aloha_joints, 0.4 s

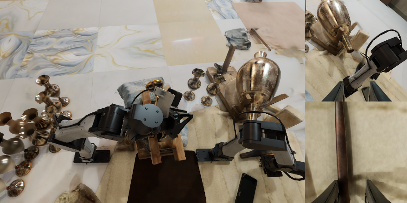R joints -108 88 41 -29 -7 -18, -69 -622 27, 4 -27 -96, -100 -2 -4, 28. L joints -96 99 131 -53 -29 -43, 32 -100 495, 39 -87 -30, -70 -49 52, 26. Camera -183 14 942, 51 -1 -86, -1 -100 1
[-1.684, 1.730, 2.295, -0.920, -0.503, -0.750, 0.27, -1.893, 1.532, 0.716, -0.509, -0.120, -0.317, 0.29]

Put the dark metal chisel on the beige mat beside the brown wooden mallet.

[-1.684, 1.730, 2.295, -0.920, -0.503, -0.750, 0.26, -1.906, 1.396, 0.796, -0.717, -0.089, -0.324, 0.29]
